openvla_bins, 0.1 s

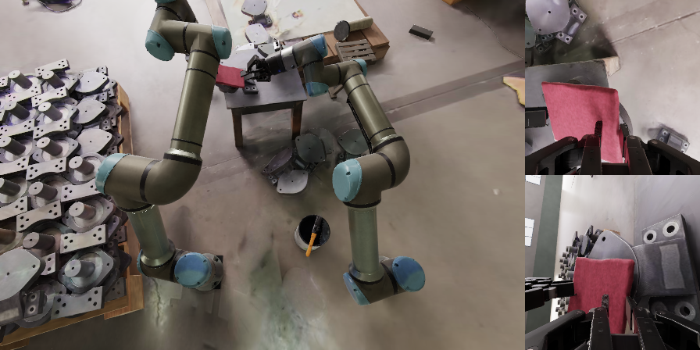R -69 -402 945, -89 15 43, 45 25 85, 23. L -194 -410 907, 19 24 95, -98 5 18, 23. Camera 1107, -2 -41 -91

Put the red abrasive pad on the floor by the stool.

129 126 124 128 128 128 67 129 126 125 128 128 128 66
